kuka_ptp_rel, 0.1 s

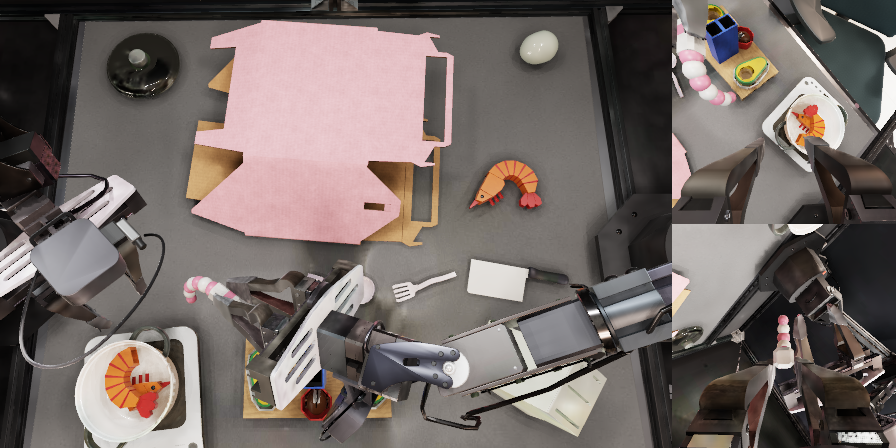R joints 19 12 11 -82 36 -45, -60 98 234, 29 87 -39, -66 48 58, 14. L joints 12 -27 39 -32 76 59, -62 214 206, -51 -23 -83, -71 65 26, 35. Camera -107 -8 698, 24 1 -97, -1 -100 -1

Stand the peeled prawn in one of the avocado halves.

R: GRIP(0.0)
L: PTP_REL {A1 4.23, A2 1.14, A3 -0.48, A4 -3.09, A5 2.07, A6 2.41}
L: GRIP(35.9)
